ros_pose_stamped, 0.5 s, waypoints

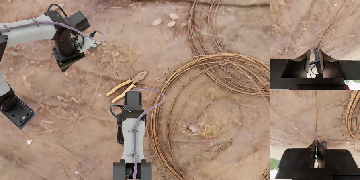R 172 -119 344, -12 13 -98, 58 -80 -17, 0. L 240 247 360, -10 -15 -98, -41 -90 17, 31. Camera 68 -258 1570, 22 19 -96, 65 -76 0
right_pose: {position: {x: 0.1716, y: -0.1189, z: 0.3443}, orientation: {x: -0.947, y: -0.308, z: 0.036, w: 0.080}}
right_gripper: {position: 0.0004}
left_pose: {position: {x: 0.2399, y: 0.2471, z: 0.3602}, orientation: {x: 0.973, y: -0.213, z: -0.031, w: 0.082}}
left_gripper: {position: 0.0312}

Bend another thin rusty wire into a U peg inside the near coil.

right_pose: {position: {x: 0.1717, y: -0.1189, z: 0.3445}, orientation: {x: -0.947, y: -0.308, z: 0.036, w: 0.080}}
right_gripper: {position: 0.0000}
left_pose: {position: {x: 0.2434, y: 0.2464, z: 0.3669}, orientation: {x: 0.973, y: -0.216, z: -0.021, w: 0.082}}
left_gripper: {position: 0.0304}
